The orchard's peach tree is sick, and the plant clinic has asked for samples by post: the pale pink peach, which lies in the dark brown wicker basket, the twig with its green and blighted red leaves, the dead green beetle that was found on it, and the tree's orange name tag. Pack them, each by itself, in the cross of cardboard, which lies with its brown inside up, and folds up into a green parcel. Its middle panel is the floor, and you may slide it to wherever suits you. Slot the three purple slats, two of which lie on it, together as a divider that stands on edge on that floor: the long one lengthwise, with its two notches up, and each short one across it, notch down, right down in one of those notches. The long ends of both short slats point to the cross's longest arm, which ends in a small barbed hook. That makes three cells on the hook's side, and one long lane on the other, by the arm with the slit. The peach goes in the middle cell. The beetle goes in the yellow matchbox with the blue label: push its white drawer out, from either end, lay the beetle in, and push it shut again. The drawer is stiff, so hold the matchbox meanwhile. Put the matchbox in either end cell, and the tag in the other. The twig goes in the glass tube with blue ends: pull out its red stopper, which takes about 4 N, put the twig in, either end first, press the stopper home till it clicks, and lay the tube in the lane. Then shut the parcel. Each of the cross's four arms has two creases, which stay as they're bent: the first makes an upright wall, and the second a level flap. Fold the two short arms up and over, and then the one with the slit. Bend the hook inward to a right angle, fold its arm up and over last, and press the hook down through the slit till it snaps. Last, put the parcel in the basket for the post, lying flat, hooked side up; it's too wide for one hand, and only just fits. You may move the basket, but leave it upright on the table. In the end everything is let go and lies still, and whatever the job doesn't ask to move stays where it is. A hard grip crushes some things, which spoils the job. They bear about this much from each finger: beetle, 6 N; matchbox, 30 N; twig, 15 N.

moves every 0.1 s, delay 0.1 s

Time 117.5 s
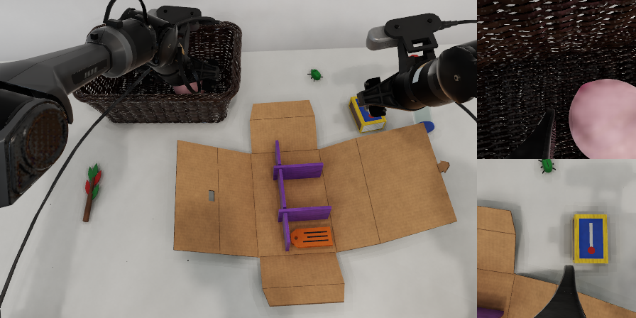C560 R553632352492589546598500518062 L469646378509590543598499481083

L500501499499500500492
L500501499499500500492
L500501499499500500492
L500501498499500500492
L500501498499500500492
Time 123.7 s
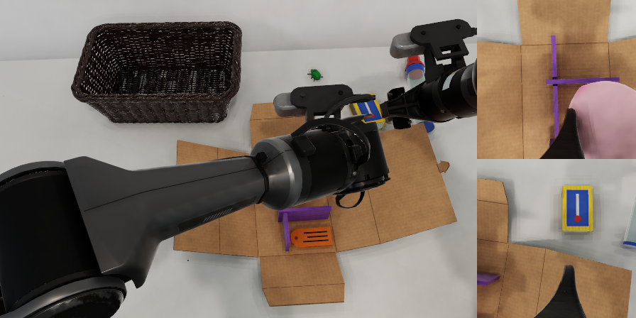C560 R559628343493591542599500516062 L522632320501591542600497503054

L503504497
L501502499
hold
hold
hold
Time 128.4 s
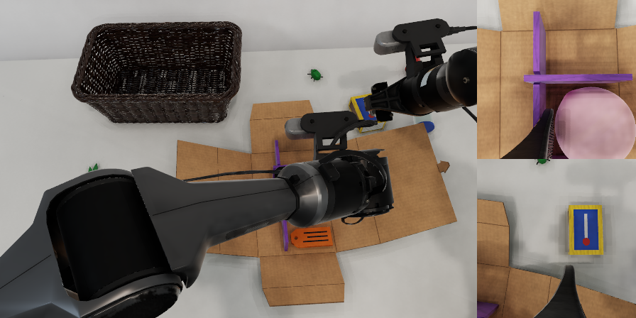C560 R555634351492589545599501516062 L525645321498590543600500505086

R494507511 L500479497
R497504506 L500481497
R498503504 L500482496
R498503503 L500483496
R498503503 L500484496
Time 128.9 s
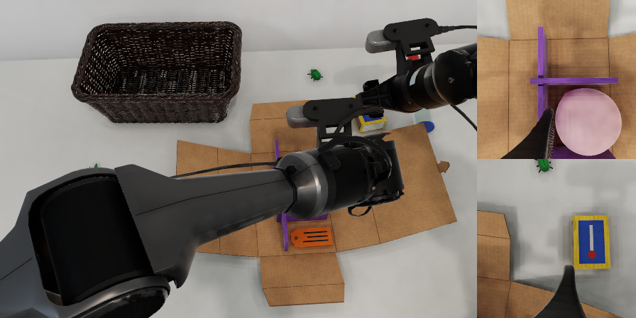C560 R554636354491589545599501516062 L525638321498590543600500505086

R498503503 L500485497
R498502502 L500485497
L500486497
L500489497
L500491496
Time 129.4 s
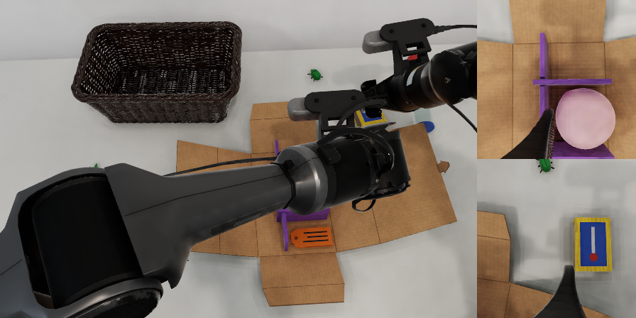C560 R553636355492589545599500517062 L525635321498590543600500505086

L500493496
L500494497
L500494497
L500494497
L500495497
L500497498
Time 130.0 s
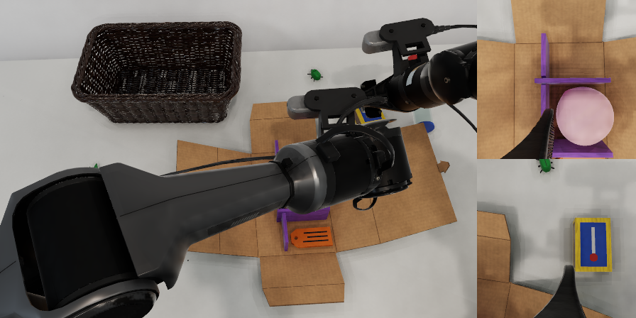C560 R553636355492589545599500517062 L525633321498591542600500505086

hold
hold
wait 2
R500513507
R499525512
R499528514
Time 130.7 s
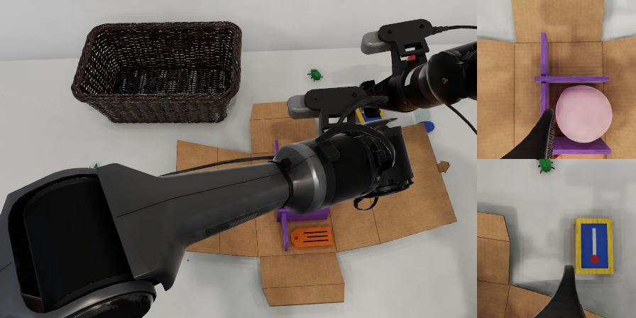C560 R553639356492589545598500517062 L525633320498591542600500505086

R498525513
R498520512
R499516511
R499512509
R500509507
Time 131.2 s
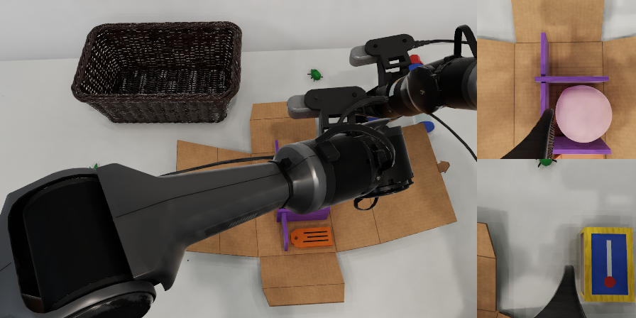C560 R552649360492589545598500518062 L525633320498591542600500505086

R500508506
R501507506
R501507506
R501507505
R501506505
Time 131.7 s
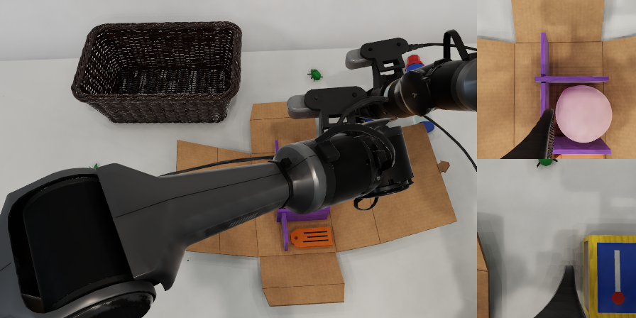C560 R551653362492589545598500518062 L525633320498591542600500505086

R501504503
R502501502
R502500502
R502500501
hold
R502499501
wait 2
R501500500500500501495
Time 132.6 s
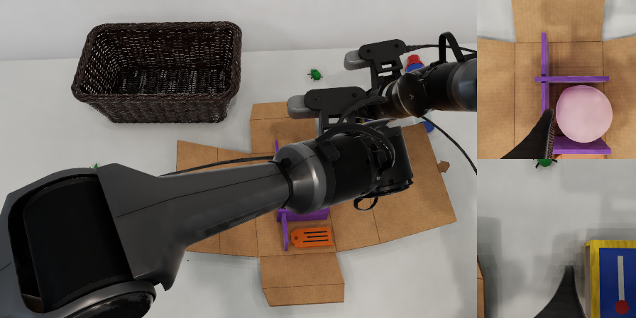C560 R551654363492589545598500518062 L525633320498591542600500505086

R501500500500500501495
R500500500500500501493
R500500499500500501493
R500500499500500500493
R500500499500500500493
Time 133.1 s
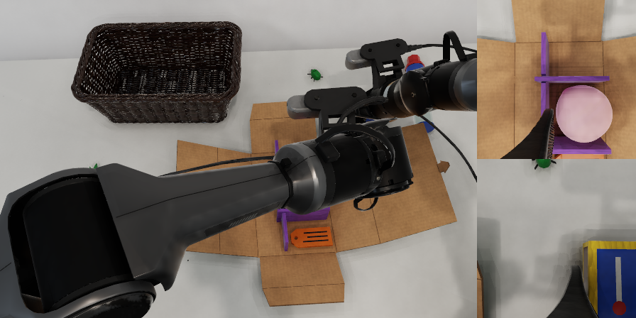C560 R551654363491589545598501518051 L525633320498591542600500505086

R500501499500500500493
R500501499500500500493
R500501499500500500494
R500501499499500500495
R500501499499500500495
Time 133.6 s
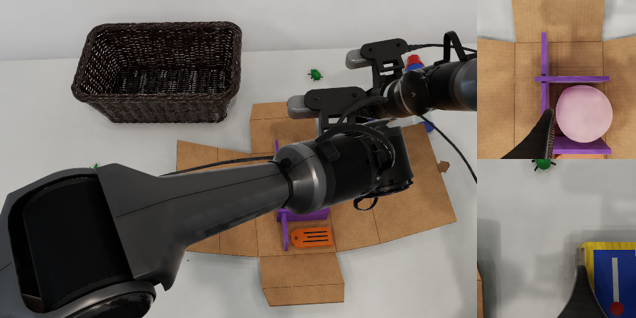C560 R551654363491588546598501518044 L525633320498591542600500505086

R500501499500500500506
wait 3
R499482496500498500500 L494490494499502492495
R498464493500497500500 L488480487497505485495
R493455487502493501500 L490476486497506482492
R489454482503490502500 L493477490497505482492
R486458478504487503500 L494480491497505484492
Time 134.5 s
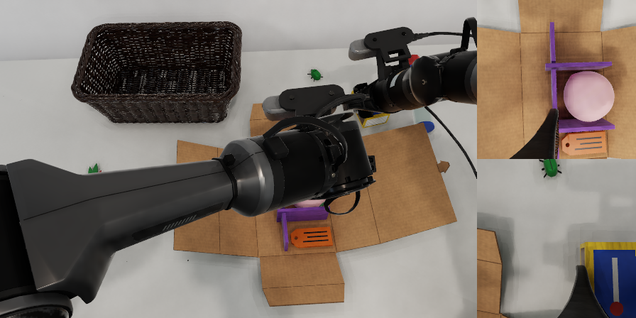C560 R551644361488588546597501523044 L520627316511591539599488501077

R489471482502490502500 L497487494498504488495
R488472482503489502500 L497486494499504488492
R487469479503488502500 L496484492498504487493
R484463475504486503500 L494481491498504486500
R486470481503489503500 L497485494499503489500
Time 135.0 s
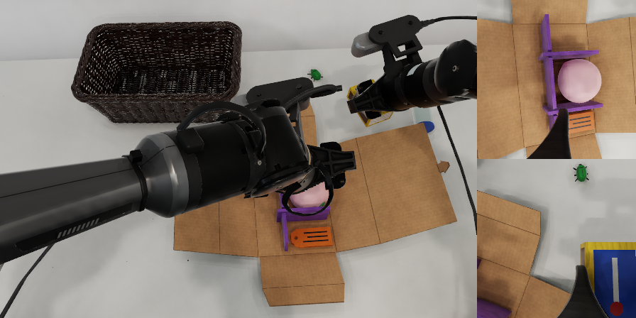C560 R546632353478585547593503538044 L516621312528590534596471497065

R485471480503488503500 L497485494499504488495
R484469477503487503500 L495483493498504487495
R482464473504484503500 L493480492498505485492
R486472480503488503500 L497484495499503489493
R485473479503487503500 L496483495499504488492
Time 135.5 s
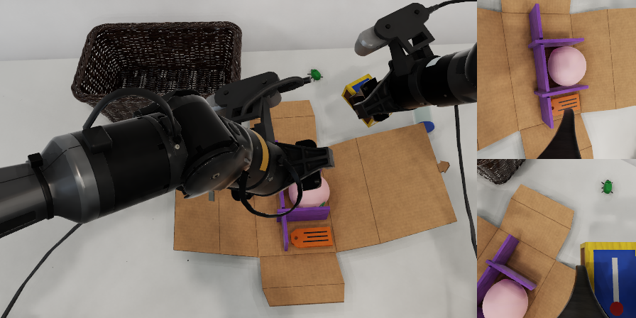C560 R542620344468582547585503553044 L512614308544585529590456494055

R483472475503486503500 L494481494498504487493
R481468471504484504500 L492479492498504485500
R480467469505482504500 L491476491498504484492
R478467467505481505500 L490475490498505483493
R480471469504482504500 L491477492499504485500
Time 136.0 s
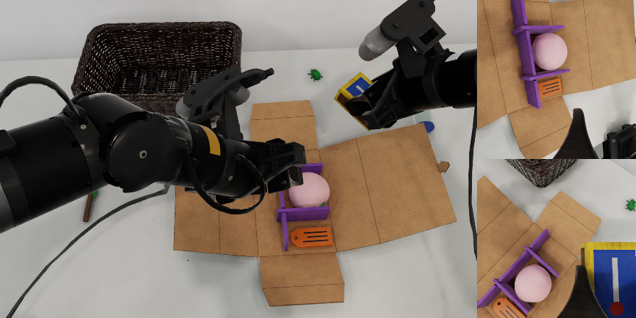C560 R536609335456578544573503568044 L507607303560577522580440491042

R477471465505480505500 L490475488498505483494
R475470460505478505500 L487473485496506481495
R474471457506476505500 L485471483496507480492
R473473457506476506500 L486470482496508480493
R479481466504482505500 L491476486497506485500
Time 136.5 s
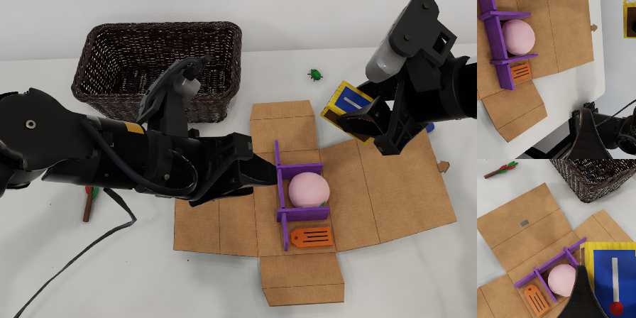C560 R528599321441573535552501586044 L501597298579560514562422490031

R479483466505482505500 L491476486497506484493
R478483463505480505500 L488474485496506483495
R481486469504482504500 L490479488497506486500
R481487468504482505500 L496486493498504491500
R482488468504483505500 L500493497499502496500
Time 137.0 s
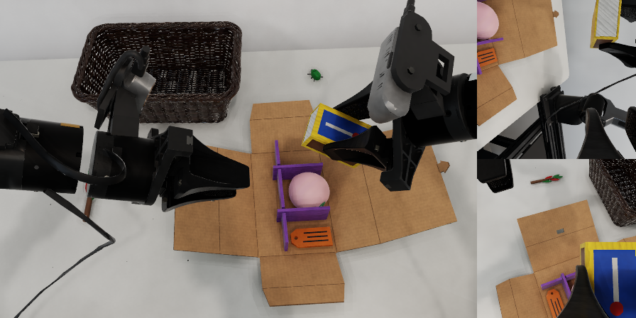C560 R521594310431567525531497595044 L496588293590543506544411489024

R482488468504483505500 L501497500
R487490477503488504500 L500498501
R489491480503489503500 L500498501
R489492481502490503500 L501498501
R489492481502490503500 L501498501
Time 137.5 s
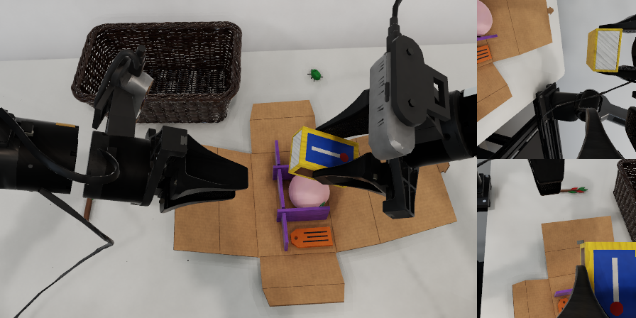C560 R517592302425564516515493599044 L496587292591542505542410489024

R490492482501491504500
R492492483501492503500
R492492484501493503500
R492492485501493503500
R493493485501493503500
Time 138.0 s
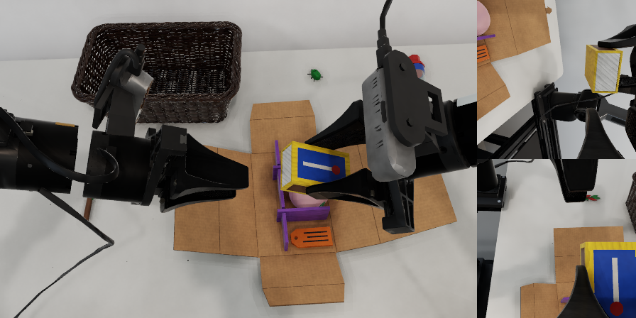C560 R514591297423563511507491599044 L496587292591541505541410490024

R494493487501494503500
R495493489501495503500
R496493491500496503500
R496494492500497502500
R497494493500497502500
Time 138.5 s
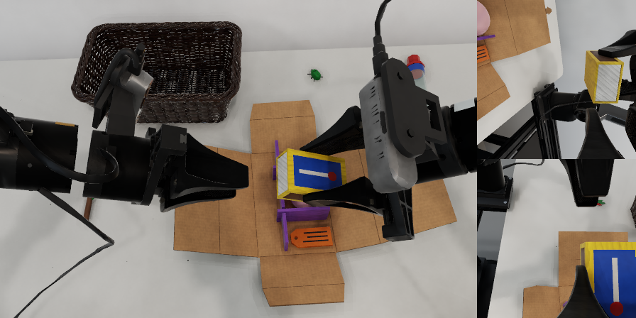C560 R513591296422562509503489599044 L496587292591541505541410489024

R497494493500497502500
R498495495
R498496497
R499497499
R499498500
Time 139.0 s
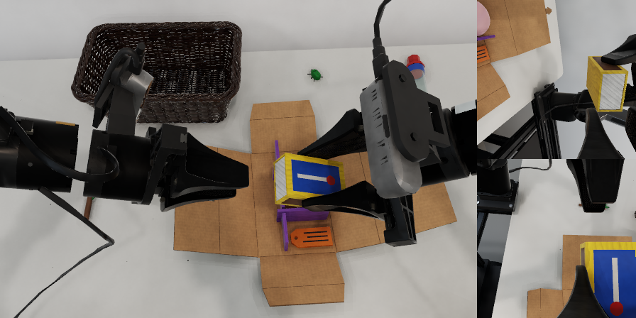C560 R513590294421561507501490599044 L496587293591541505541410489024

hold
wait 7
L508505501
L516509503500500499500
L518511504
L516511504
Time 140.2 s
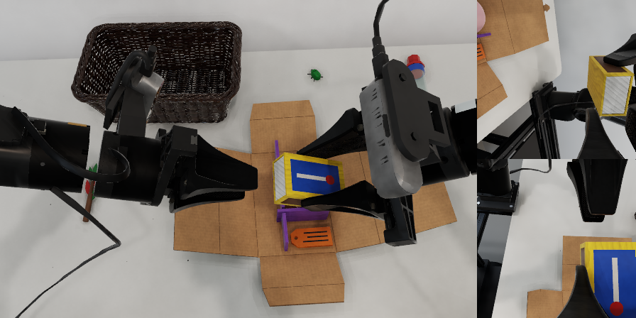C560 R512590294421561507501490599044 L499588293592540503540409489024

L514511503
L514510501
L515511501
L515511501
L514510501
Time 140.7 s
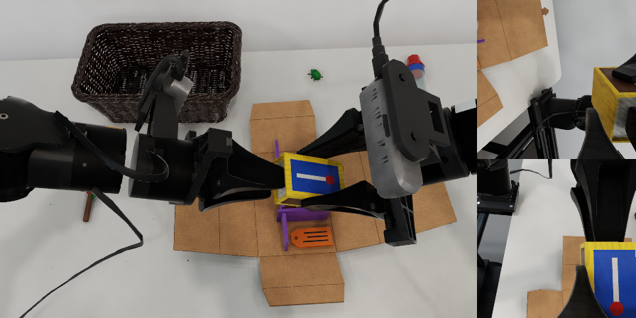C560 R512590294421561507501490599044 L505591294592540504540409489024

L512509501
L510508501
L509508501
L508507501
L508507501
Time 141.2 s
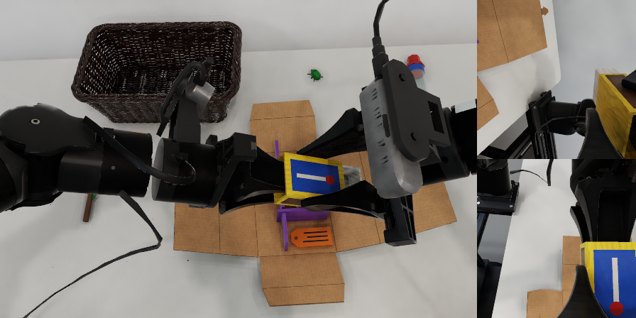C560 R512590294421561507501490599044 L510593294592539504540409490024

L507507501
L505506501
L502505500
L501504500
L501504500
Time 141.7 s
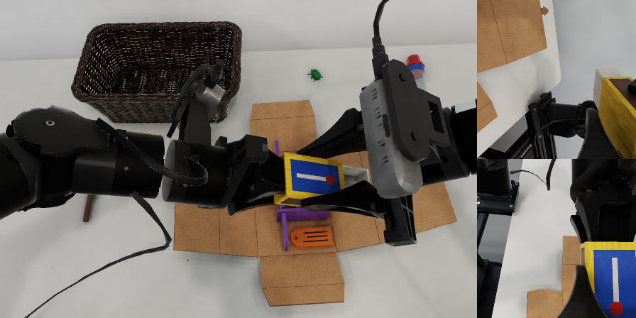C560 R512590294421561507501490599044 L512594294592539504540409490024

L501504500
L501503500
L500503500
L500503500
L500502500
hold
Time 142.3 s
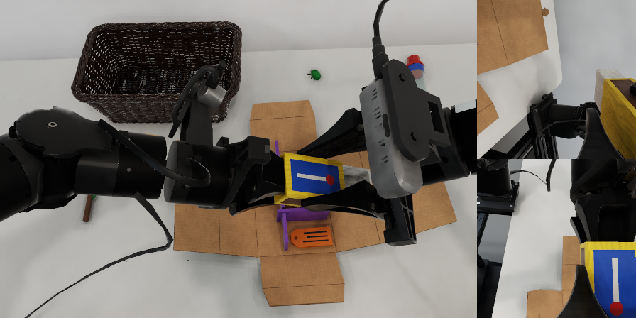C560 R512590294421561507501490599044 L512594294591540505540409489024

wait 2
L485495499
L472489498
L474489496
L471484493
L466482492
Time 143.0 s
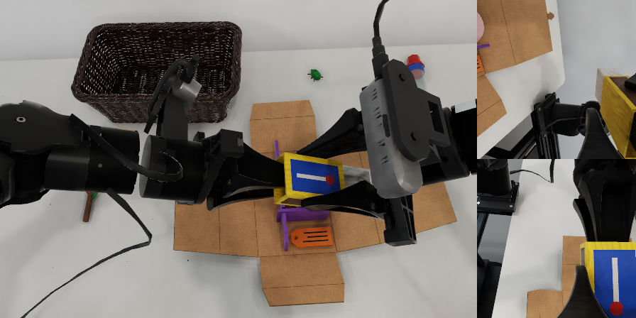C560 R512590294421561507501490599044 L505593295591541506541410490024

L472485492
L485491492
L494495493
R502505514498503498500 L497496495
R503509528497506496500 L498496495
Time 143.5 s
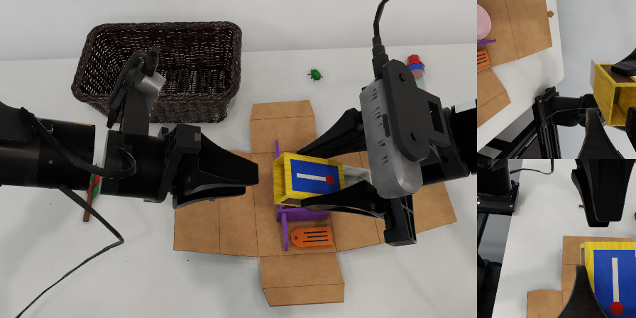C560 R512589294421560507501489599044 L498589294591541505541409490024

R504514538496508494500 L498496495
R508520543496510493500 L498496496
R510523545496510492500 L498497497
R511523544496510492500 L499498498
R512524543496509492500
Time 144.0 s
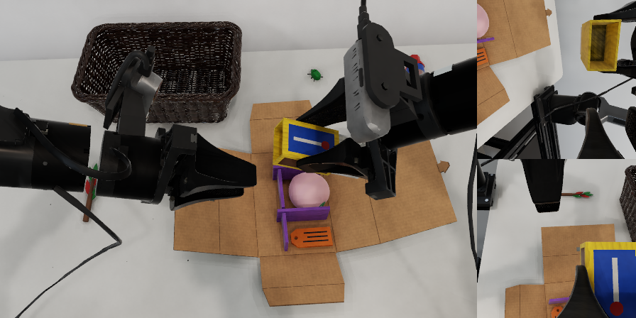C560 R513594308425565512509493599044 L498589293591540505541409490024

R514525543496509493500
R515525542496509493500
R516527541496509493500
R517528540496509493500
R518528538496509493500
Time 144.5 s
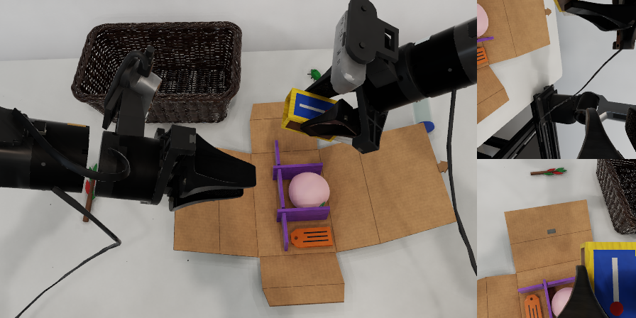C560 R517602324432572516520497598044 L498588293591540505540409490024

R519529537496509493500
R520529537497509493500
R520529536497509493500
R521530535497508493500
R523532534496508493500
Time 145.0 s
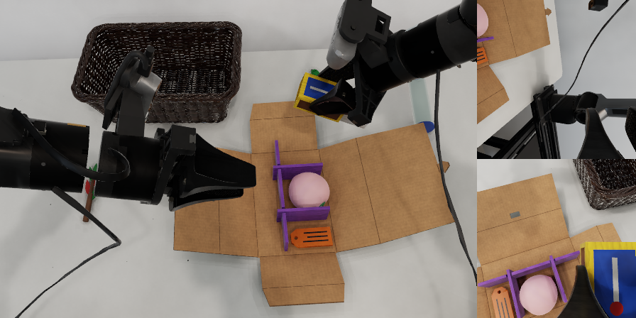C560 R523612339440577521531499595044 L498588293591540505540409490024

R523532533496508494500
R524533532496508494500
R525533531497508494500
R526534529497508493500
R527534528497508493500
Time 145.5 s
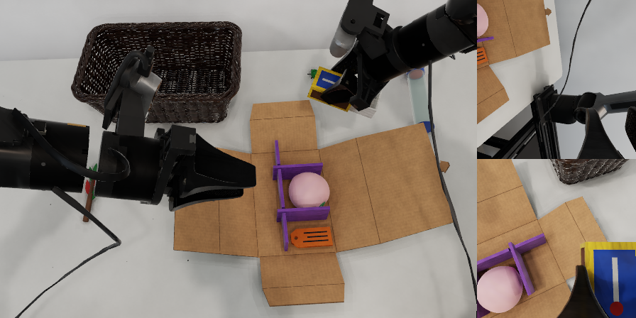C560 R530623352447582523540501592044 L498588293591540505540409490024

R527535527497508494500
R528535525497507494500
R528536524497507494500
R528535522497507494500
R526533519497506495500
